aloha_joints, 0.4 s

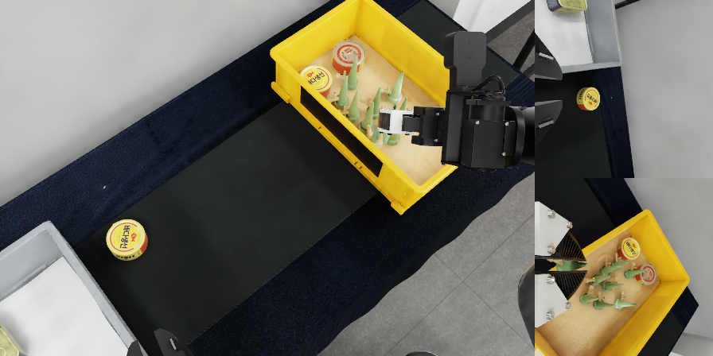R joints 1 -44 18 -125 -96 15 -78, 477 -302 215, 56 -22 -80, -56 -81 -17, 13. L joints 29 36 -2 -127 31 27 10, 418 249 244, 85 -16 -50, -20 -98 -3, 25. Camera 172 233 1117, 35 -29 -89, -64 -77 0
[0.513, 0.625, -0.033, -2.217, 0.534, 0.476, 0.183, 0.30, 0.023, -0.774, 0.310, -2.186, -1.671, 0.256, -1.357, 0.16]

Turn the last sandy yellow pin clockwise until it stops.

[0.518, 0.601, -0.003, -2.229, 0.569, 0.497, 0.201, 0.30, 0.070, -0.861, 0.195, -1.998, -1.656, 0.301, -1.217, 0.00]
